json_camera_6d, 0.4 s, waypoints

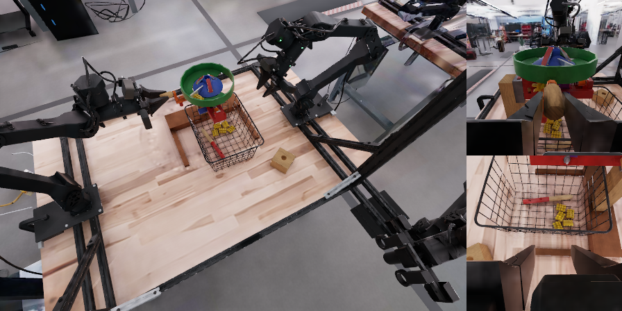R 104 -230 784, -53 63 57, -46 -78 43, 36. L -218 -185 693, 90 -33 30, 43 80 -42, 19. Camera 774, 1 -50 -87
{"right": {"position": [0.104, -0.230, 0.784], "rotation": [-0.711, 0.039, -0.702, -0.463, -0.777, 0.426], "gripper": 0.036}, "left": {"position": [-0.218, -0.185, 0.693], "rotation": [0.101, -0.508, -0.856, 0.434, 0.796, -0.421], "gripper": 0.019}}

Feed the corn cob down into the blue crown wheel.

{"right": {"position": [0.104, -0.230, 0.784], "rotation": [-0.710, 0.039, -0.703, -0.463, -0.778, 0.425], "gripper": 0.037}, "left": {"position": [-0.208, -0.161, 0.694], "rotation": [0.094, -0.512, -0.854, 0.422, 0.797, -0.432], "gripper": 0.000}}
